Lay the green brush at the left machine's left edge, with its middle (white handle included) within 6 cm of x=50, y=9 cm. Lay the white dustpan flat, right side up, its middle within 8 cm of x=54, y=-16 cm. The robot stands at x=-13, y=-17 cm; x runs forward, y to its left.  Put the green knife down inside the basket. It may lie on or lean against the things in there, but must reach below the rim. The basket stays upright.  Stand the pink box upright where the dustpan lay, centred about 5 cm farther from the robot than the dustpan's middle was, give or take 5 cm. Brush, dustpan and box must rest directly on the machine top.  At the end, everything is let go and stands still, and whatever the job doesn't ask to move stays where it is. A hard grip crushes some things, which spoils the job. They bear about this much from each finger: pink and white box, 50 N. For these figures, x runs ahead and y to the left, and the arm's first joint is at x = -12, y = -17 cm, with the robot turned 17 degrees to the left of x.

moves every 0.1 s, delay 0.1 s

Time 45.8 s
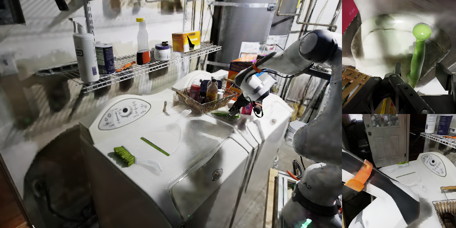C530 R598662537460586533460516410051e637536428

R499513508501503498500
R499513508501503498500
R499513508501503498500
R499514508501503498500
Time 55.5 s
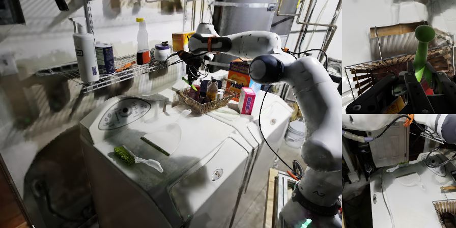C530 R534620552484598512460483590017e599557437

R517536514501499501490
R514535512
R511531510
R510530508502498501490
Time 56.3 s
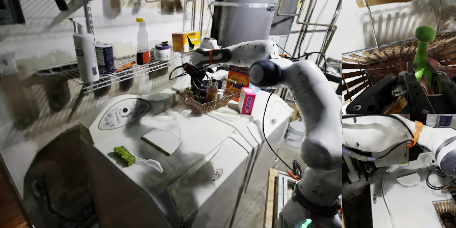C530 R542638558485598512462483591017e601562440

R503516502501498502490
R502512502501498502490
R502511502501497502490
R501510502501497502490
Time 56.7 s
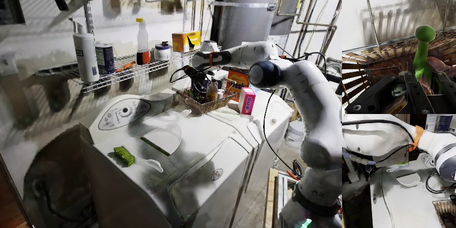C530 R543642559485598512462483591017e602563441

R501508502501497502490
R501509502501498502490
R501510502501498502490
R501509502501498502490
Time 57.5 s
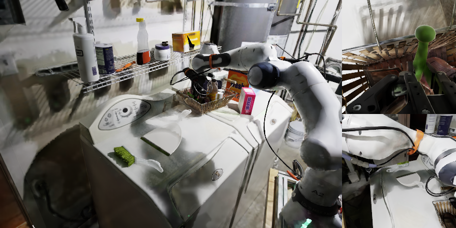C530 R544645559485598512462484591017e602565441

R500503501501498502490
R500503501501498502490
hold
hold
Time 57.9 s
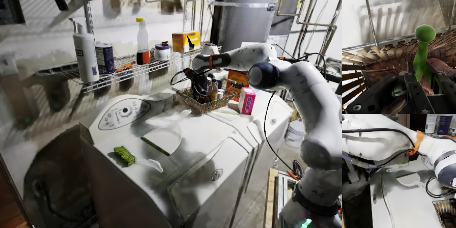C530 R544646560483598513461482590017e602565441

R501500498
R501499498
R501499498
R501499498
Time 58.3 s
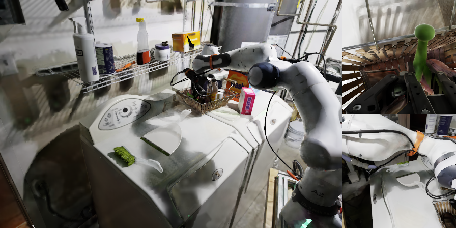C530 R544647560483598513460481590017e602564441

R501498498
R501498498
R501498498
R501498499
hold
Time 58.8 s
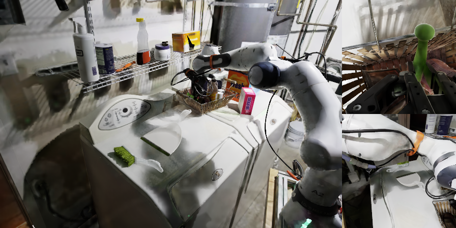C530 R544647559483598512460482590017e602564441

hold
hold
hold
hold
hold
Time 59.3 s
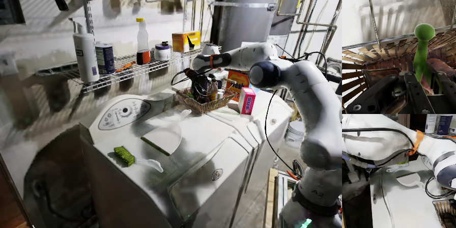C530 R544646559483598512460482590017e602564441

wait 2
R499500500500500500514
R499500500500500500510
R495485497500500500510
R492470495
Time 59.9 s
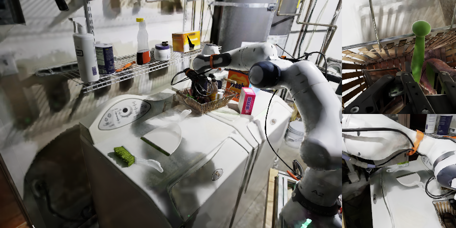C530 R544646559483598512460482590026e602563441

R490450489500499499500
R491435484500499497500
R507447478501497492540
R524465475502496488540
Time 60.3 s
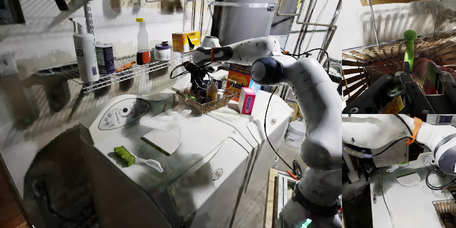C530 R542633558483597514458480589029e602558438

R537485475503495485540
R547500474503493482540
R550504475505491481538
R544504479506491483530
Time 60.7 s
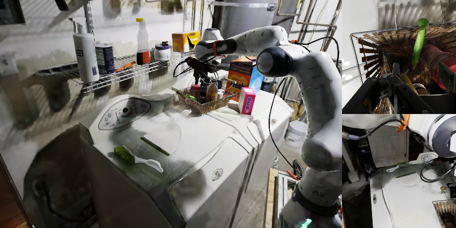C530 R550626552494599516452484586060e603547432

R543503480508490483522
R544502480509489482513
R539501482508489484500
R541500483509489484500
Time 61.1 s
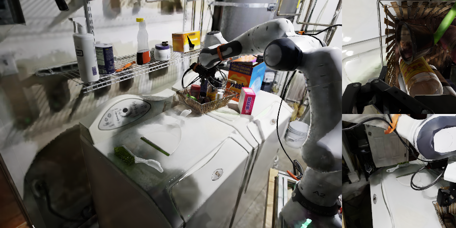C530 R564627548509597522443487581085e605538425

R543499484510488484500
R538499487509489486500
R538499487510489486500
R539498488511488485500
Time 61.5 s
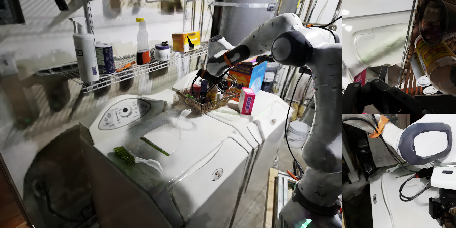C530 R577628544521593531434491574085e607532418

R533498490510489487500
R534498491511489488500
R535497492513489488500
R530497494512490489500
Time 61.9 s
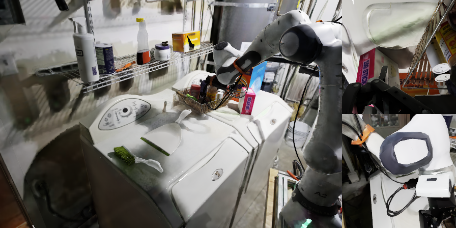C530 R590628542530586541425494566085e610527413

R532497494512490489500
R533496496513488489500
R527496499512489491500
R529496499513489491500
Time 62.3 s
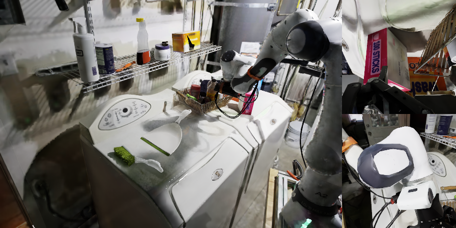C530 R603628541536576554419498558085e613524409

R531496501514488491500
R525495503513489492500
R523496503511490494500
R519495505509492495500
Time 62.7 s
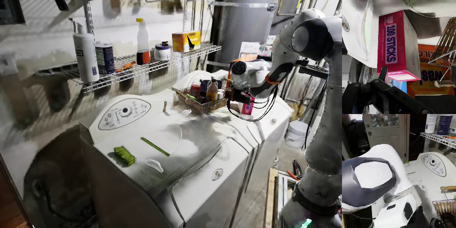C530 R615629540537566565413500550085e616522407

R515494507508493496500
R512494508507494497500
R508494508506494497500
R505494508505495498500
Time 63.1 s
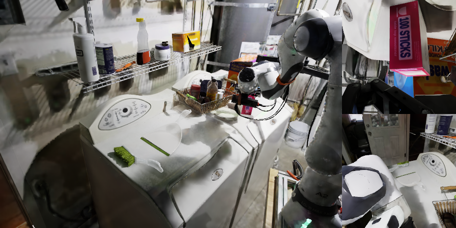C530 R622629540537560571411501545085e618521406

R504494508504496499500
R503494509503496500500
R503494509503496500500
R504494509503496500500
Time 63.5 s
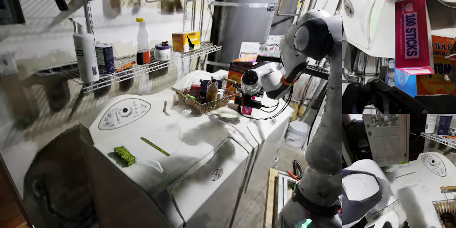C530 R625629540536558573410501544085e618521406

R503494510503497499500
R500494509502497500500
R497494509502497500500
R495494509502497500500
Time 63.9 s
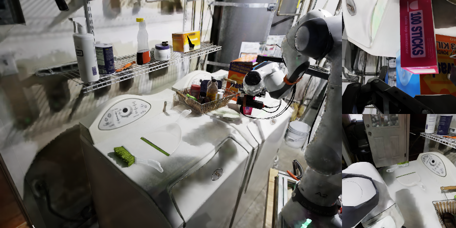C530 R628629540536558573410501544085e619521407

R494494509502497500500
R494494509502497500500
R494494509502497500500
R495494509502497499500
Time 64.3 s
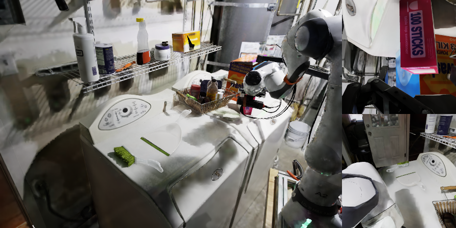C530 R628629540536558574410501543085e619521407

R496495508
R497497506
R498500504
R499502502
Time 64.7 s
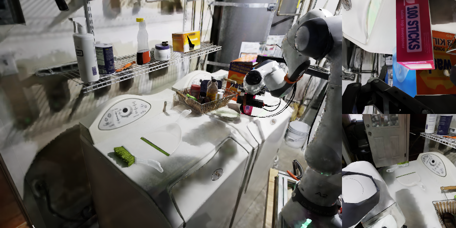C530 R627627541535556575409501541085e619521407

R499503501
R500503501
R500503501
R501503501
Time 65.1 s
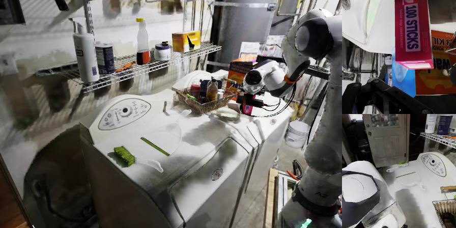C530 R626627542534556575409501541085e619521407

R500502501
hold
hold
hold
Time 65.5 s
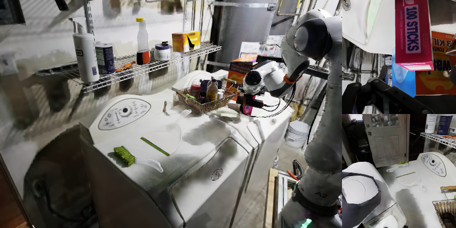C530 R626628542534556575409501541085e618522407

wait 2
R503508506
R505515512
R504515512
R505517515
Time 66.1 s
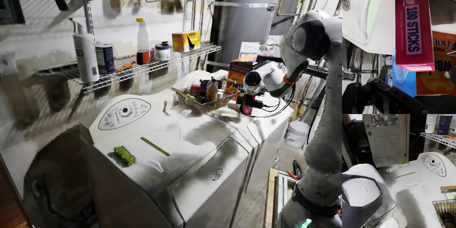C530 R627629543535556575409501542085e618523409

R504515516500500500500
R504514516
R503511514
R503509513
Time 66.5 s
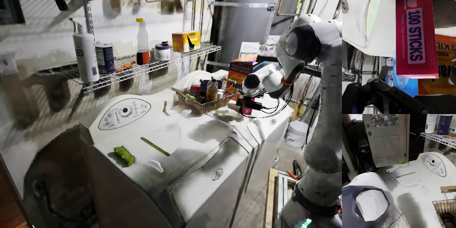C530 R629634547536556575409501542085e616526414

R502507511
R502506511
R502505510
R502505510
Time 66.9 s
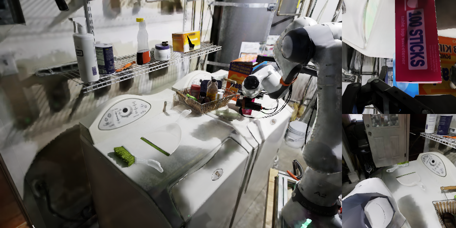C530 R630636550536556575409501542085e616528417

R502504508
R501503506
R500501504
R499500502
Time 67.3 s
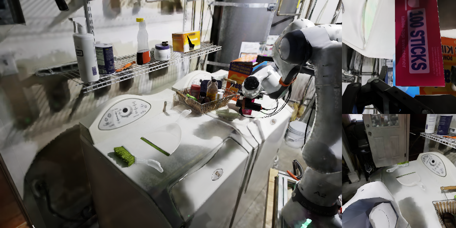C530 R631637551536556575409501542085e615530419

R498499501
R498499501
hold
hold
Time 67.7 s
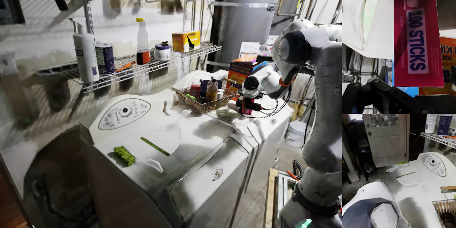C530 R631637552535556575409501542085e615530419

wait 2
R501500501
R502501503
R502501505
R502501506
R501501505500500500460
R501501503500500500460
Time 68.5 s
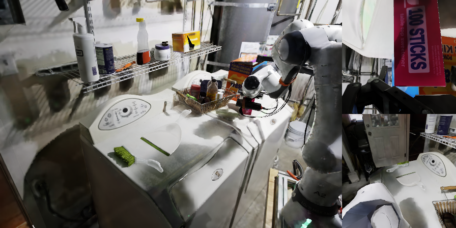C530 R631637553535556575409501542084e615530420

R500501502500500500460
R500501501500500500460
R500502500499501500460
R500501500499501500460
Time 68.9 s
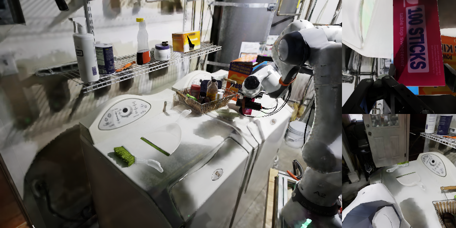C530 R631637554535556575409501542065e615531420

R500501500499501500460
hold
hold
hold
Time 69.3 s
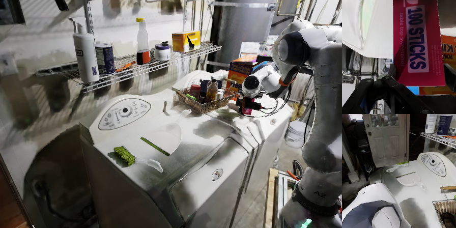C530 R631637554535556575409500542065e615531420

hold
R497488491
R493474483
R488473469
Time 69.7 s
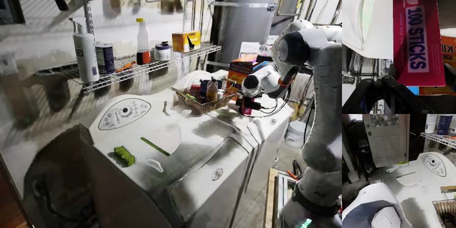C530 R631637554535557574409501542065e615530420

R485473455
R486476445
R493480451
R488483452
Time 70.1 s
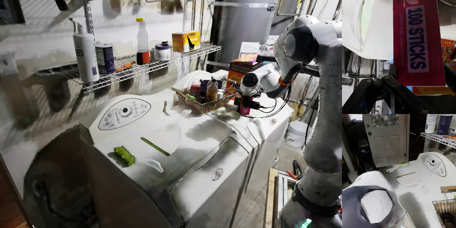C530 R626634548533558574409500541065e616527415

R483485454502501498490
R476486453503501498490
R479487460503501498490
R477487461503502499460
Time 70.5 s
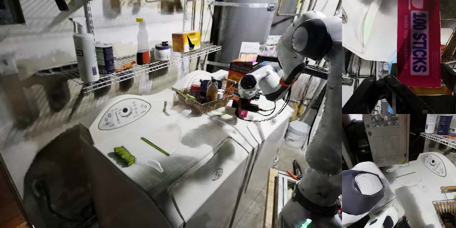C530 R618633536533558574408501540058e617522406

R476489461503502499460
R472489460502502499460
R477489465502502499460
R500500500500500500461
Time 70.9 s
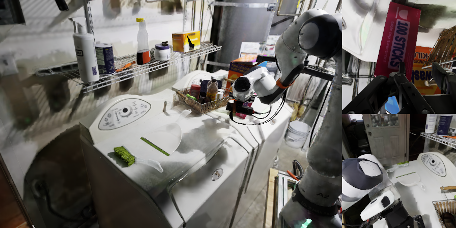C530 R608633528533558574409500541035e617519401

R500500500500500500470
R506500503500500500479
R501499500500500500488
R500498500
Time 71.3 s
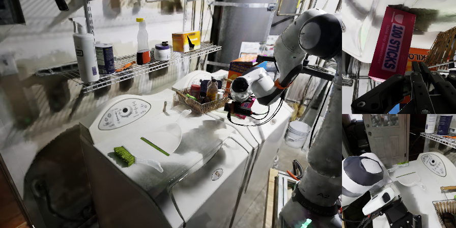C530 R607633527533559574409500541003e616519401

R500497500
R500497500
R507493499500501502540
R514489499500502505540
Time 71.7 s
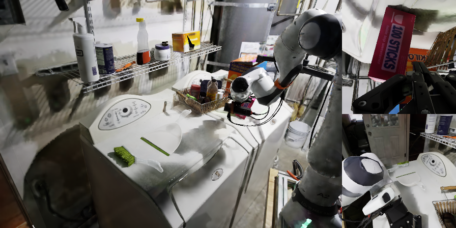C530 R607634527533559574409500541002e617519401

R522485498499504509540
R528481497499505512540
R530478495500506514540
R529476494500506515540
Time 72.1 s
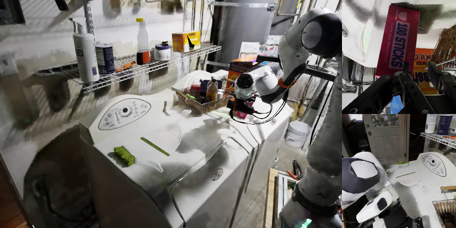C530 R612632528531562572411493544033e619518400

R527478492500505513540
R524480491500504512539
R516486490500503507531
R510491489500502504522
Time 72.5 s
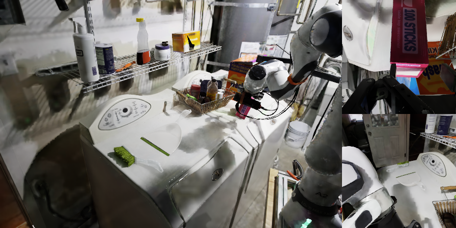C530 R620626529526566571415482549068e623517397

R504496489500501502514
R501498489499500501505
R501499489
R502498490
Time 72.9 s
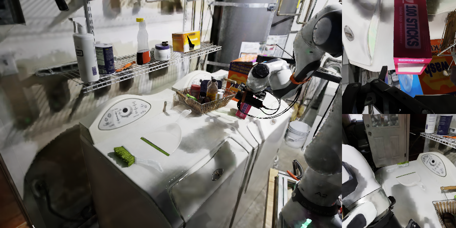C530 R621625529525566570415480549086e625516396

R502498491
R502497493
R502497496
R502498498
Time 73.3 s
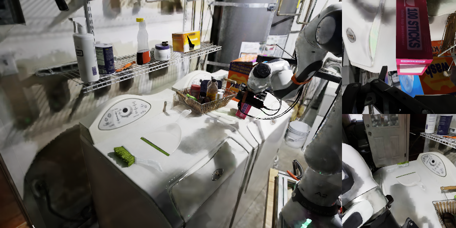C530 R621625527525567570415480549086e625516395

hold
hold
R501501502
R500501502
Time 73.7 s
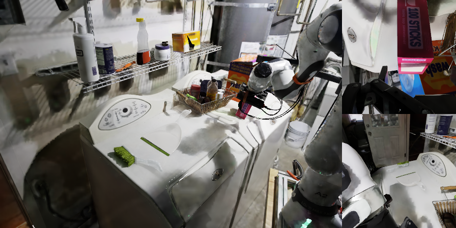C530 R622624526525567570415480549086e626516394

R500501502
R500501502
R500501502
R500501502
R500501502
R500501502
R500501502
R500501502
R499501502
R499501502
R499501502
R499500502
R499499502
hold
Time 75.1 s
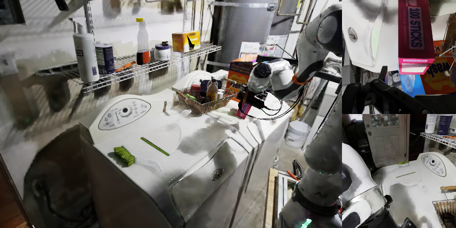C530 R622625526525567570415480550086e626516394

hold
hold
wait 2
R503510510500499501500
R506518519
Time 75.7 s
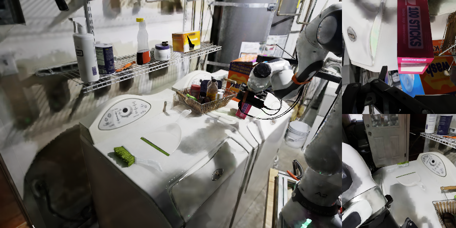C530 R622624526525567570415480549086e626516395

R506518519500498501500
R506522522500497502500
R506521522500497502500
R506520522500497503500
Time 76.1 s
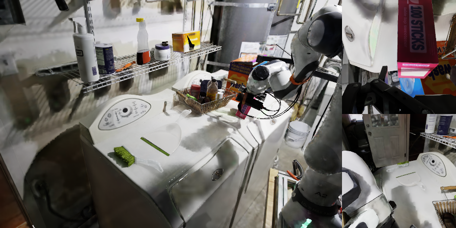C530 R623629531526566570415481549086e623518400

R505517518500498503500
R504515515500498503500
R502512512500498503500
R501510510499498503500
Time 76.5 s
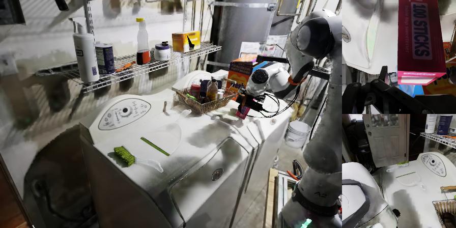C530 R625633536525566571414481548086e620521407

R501509509499499503500
R501509508499499503500
R501509507499499504500
R501509507499499504500
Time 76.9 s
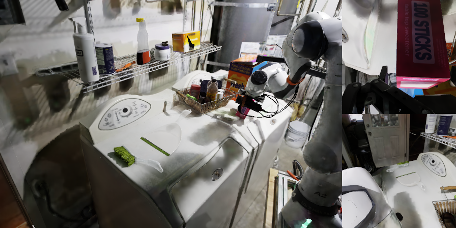C530 R626635539526566571414482548086e619523410

R501507504499499504500
R501505502499499503500
R500503500499498503500
R499502499500498503500
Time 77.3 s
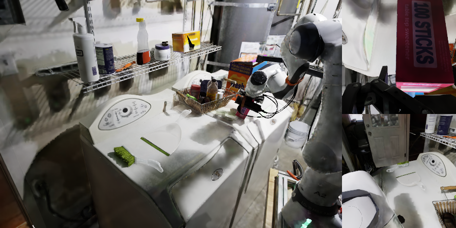C530 R626637540525566571414482548086e619525412

R499502499500498503500
R500502499499499503500
R500501499499499503500
hold
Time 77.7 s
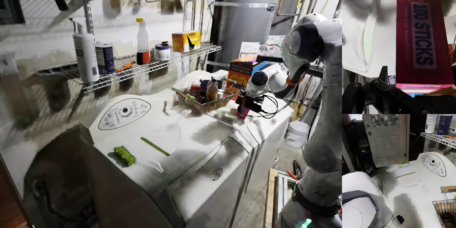C530 R626637540524566571414480547086e619525413

hold
hold
hold
hold
